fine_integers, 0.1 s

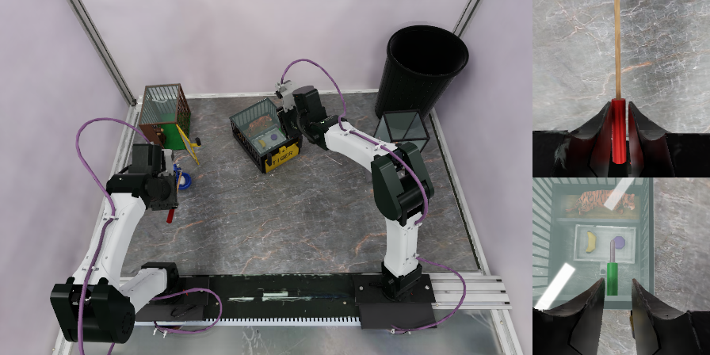R 477 -28 148, 69 45 -56, 55 -83 1, 25. L 212 300 145, 43 1 -90, 5 -100 1, 14. Camera -176 1 949, 50 4 -86, 0 -100 -4
47676,-2812,14776,-24522,-7489,-13063,2536,21173,29978,14482,-30605,-815,-6958,1383

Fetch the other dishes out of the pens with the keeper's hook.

46584,-3323,16545,-24381,-7507,-13051,2564,21172,29978,14482,-30605,-815,-6958,0
